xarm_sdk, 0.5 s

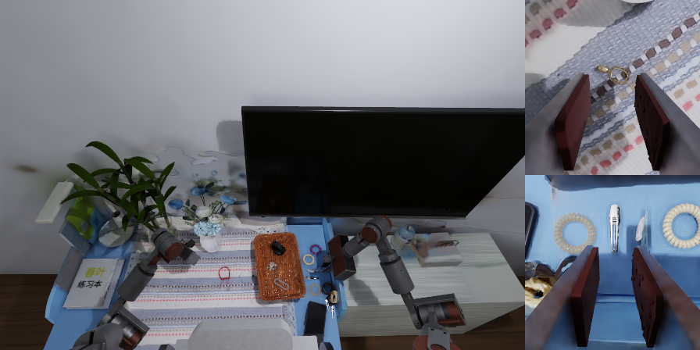R 422 -293 103, 0 37 -93, 100 0 0, 19. L 525 283 46, 21 -16 -96, -62 -79 0, 26. Camera -51 -37 1222, 67 -1 -75, -2 -100 -1
right.set_servo_cartesian([422.1, -293.1, 103.2, -179.9, -21.9, 89.7])
right.set_gripper_position(188)
left.set_servo_cartesian([525.4, 282.6, 45.7, -179.8, -15.6, -38.3])
left.set_gripper_position(266)

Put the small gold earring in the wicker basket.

right.set_servo_cartesian([422.7, -291.1, 104.0, -179.9, -22.2, 89.7])
right.set_gripper_position(181)
left.set_servo_cartesian([534.0, 274.2, 28.6, -179.6, -14.8, -46.5])
left.set_gripper_position(435)
